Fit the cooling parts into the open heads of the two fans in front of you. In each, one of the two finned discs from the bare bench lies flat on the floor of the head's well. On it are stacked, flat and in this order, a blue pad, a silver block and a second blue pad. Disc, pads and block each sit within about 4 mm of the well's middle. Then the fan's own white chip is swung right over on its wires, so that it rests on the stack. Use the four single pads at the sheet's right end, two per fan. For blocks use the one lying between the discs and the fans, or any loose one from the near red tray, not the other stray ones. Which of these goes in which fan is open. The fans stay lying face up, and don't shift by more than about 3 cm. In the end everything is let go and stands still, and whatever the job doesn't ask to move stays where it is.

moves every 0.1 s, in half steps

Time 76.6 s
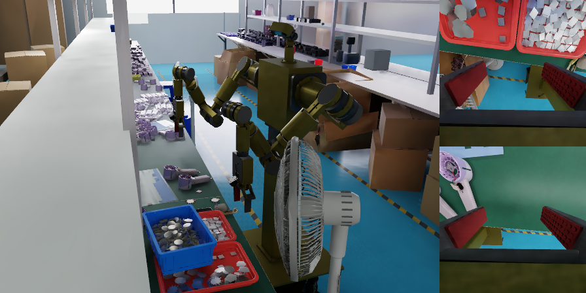C520 R444680786498600499468501595084e483652811 L519681581501600498465502593084e550650617

R500506494502502501500e503502497
R500520481505510504500e510510491 L497498497
R502540460508520507500e520520480 L497496497
R506558441511526510500e530530468
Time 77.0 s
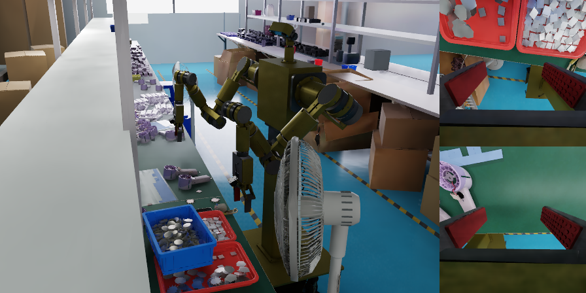C520 R443686779494600504479495598084e486654808 L519681581501600498465502593084e550650617

R511566423511528517500e539534461
R514564407508526524500e548536456
R521558395503524529500e553536453
R528546387496522530500e555532454
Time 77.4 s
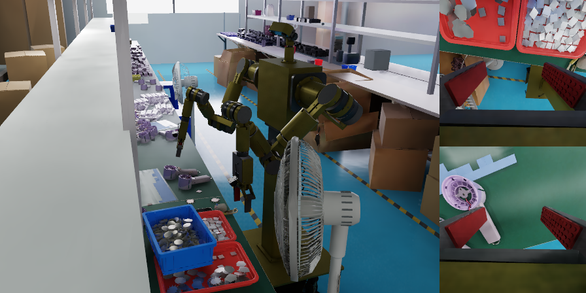C520 R445698759476596511503490599084e495661798 L519681581501600498465502593084e550650617

R532532386492516529500e552526457
R533518395487510525500e547520464
R530508415487508519500e537516473
R523504449492504512500e523508483
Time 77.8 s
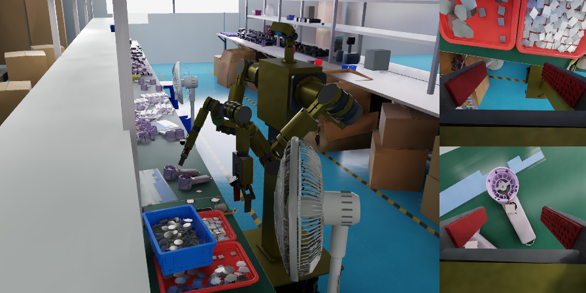C520 R451701739460591506513499599084e504665791 L519681581501600498465502593084e550650617

R511502481e510504495
hold
hold
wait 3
R498508506500502500495
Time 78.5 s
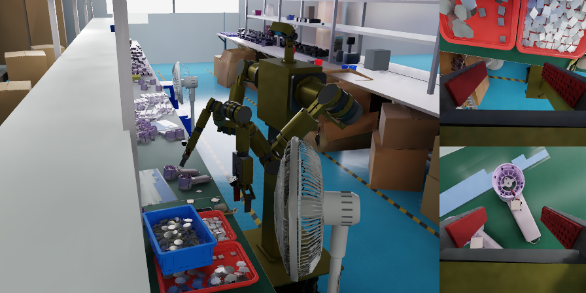C520 R451701737459591505513500599084e505666791 L519681581501600498465502593084e550650617

R494514511500502500495
R492520510501502498495
R492524506500502500495
R492524504500500500495
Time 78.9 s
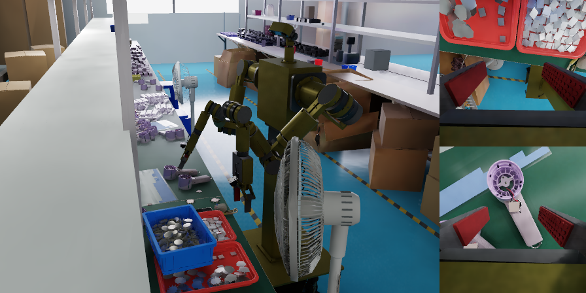C520 R450705738459591505514501599077e506667793 L519681581501600498465502593084e550650617

R492522504500500500495
R495512502500500500495
R499504502500500500495
R500500500500500500495
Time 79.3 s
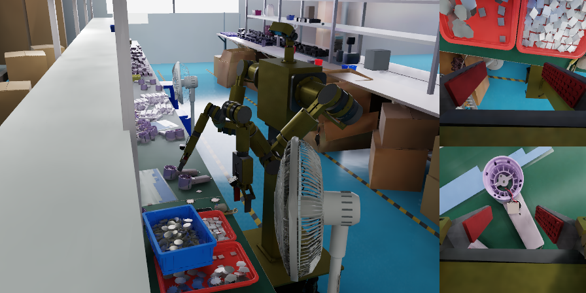C520 R449707739459591505514501599070e506667794 L519681581501600498465502593084e550650617

R500500500500500500495
R500500500500500500495
R500500500500500500495
R500500500500500500495
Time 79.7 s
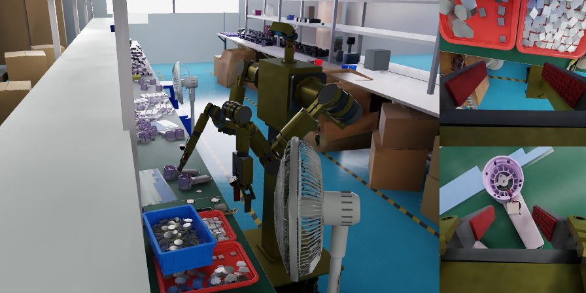C520 R449707739459591505514501599063e506667794 L519681581501600498465502593084e550650617

R500500500500500500495
R500500500500500500495
R500500500500500500495
R500500500500500500495
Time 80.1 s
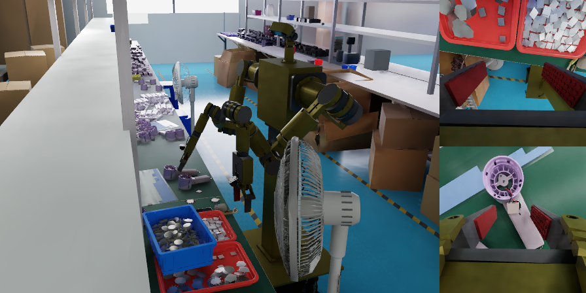C520 R449707739459591505514501599056e506667794 L519681581501600498465502593084e550650617

R500500500500500500495
R500500500500500500495
R500500500500500500495
R500500500500500500495
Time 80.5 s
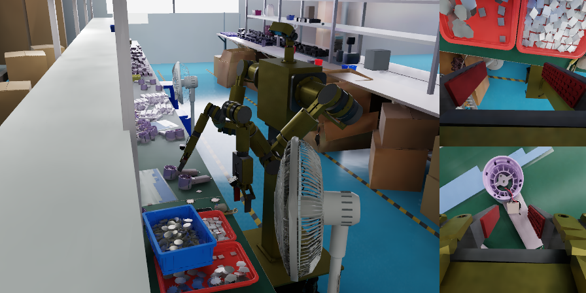C520 R449707739459591505514501599049e506667794 L519681581501600498465502593084e550650617

R500500500500500500495
R500500500500500500495
R500500500500500500495
R500500500500500500495
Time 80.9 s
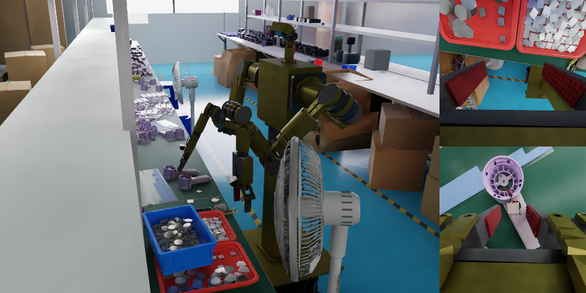C520 R449707739459591505514501599042e506667794 L519681581501600498465502593084e550650617

R500500500500500500495
R500500500500500500495
R500500500500500500495
R500500500500500500495
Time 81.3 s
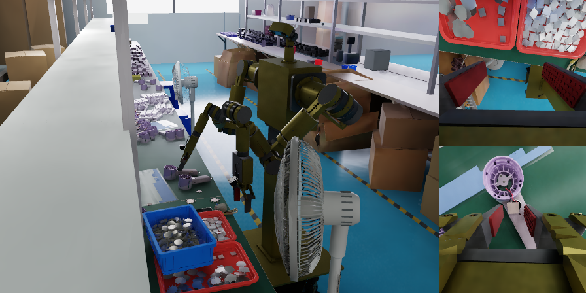C520 R449707739459591505514501599034e506667794 L519681581501600498465502593084e550650617

R500500500500500500495
R500500500500500500495
R500500500500500500495
R500500500500500500495
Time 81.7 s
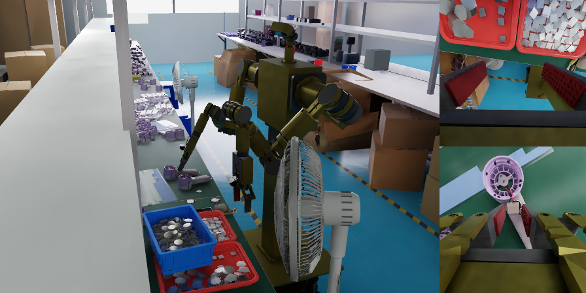C520 R449707739459591505514501599027e506667794 L519681581501600498465502593084e550650617

R500500500500500500495
R500500500500500500495
R500500500500500500495
R500500500500500500495
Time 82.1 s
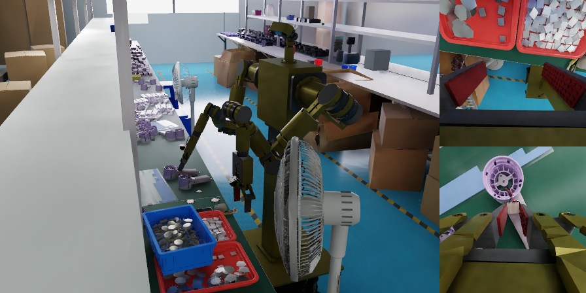C520 R449707739459591505514501599022e506667794 L519681581501600498465502593084e550650617

R500500500500500500495
R500500500500500500495
R500500500500500500495
R500500500500500500495
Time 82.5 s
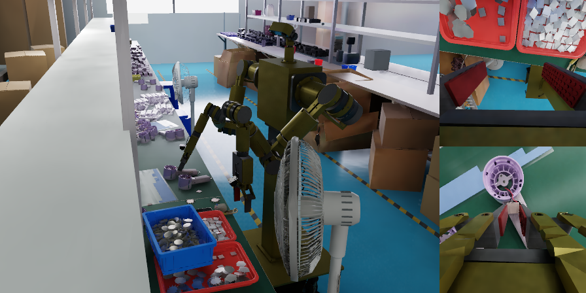C520 R449707739459591505514501599019e505667793 L519681581501600498465502593084e550650617

R499496497503500486509
R497490497506502472500
R497488497505502468500
R499488497505502468500
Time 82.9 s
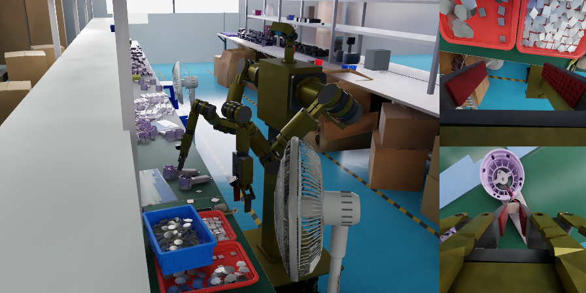C520 R449707739474596509514495599019e501662788 L519681581501600498465502593084e550650617

R499488497504504470500e443448475
R499488496504504470500e438444484
R494486500504502470500
R496486501504502470500
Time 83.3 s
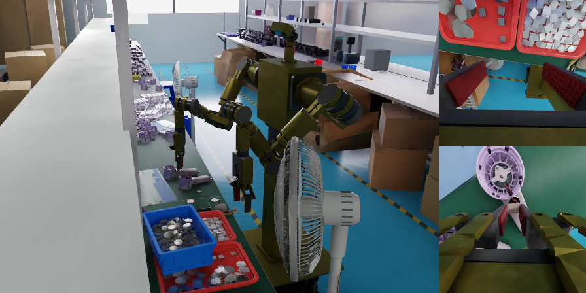C520 R449705739501599513513487598019e488649782 L519681581501600498465502593084e550650617

R496488499505504468500
R497488497505504468500e444420484
R497488497504502470500e441410487
R491486501504502470500
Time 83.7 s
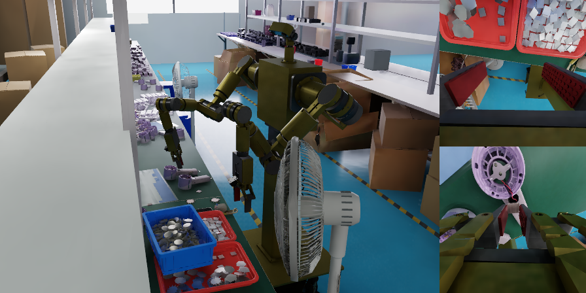C520 R449704738525595517510480597020e479634778 L519681581501600498465502593084e550650617

R493490502504502482500
R497492501
R500498500500500500514
R500500500500500500509
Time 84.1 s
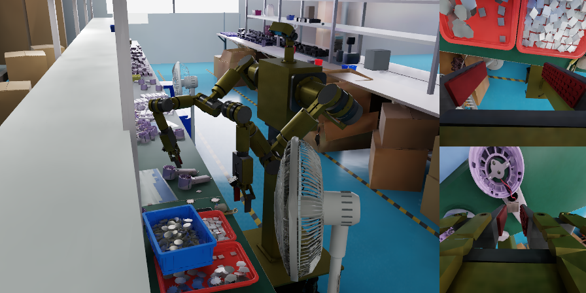C520 R448703739530594518510478597026e476627775 L519681581501600498465502593084e550650617

R500500500500500500506
hold
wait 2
R495486496495500507500
R489472494491500514500
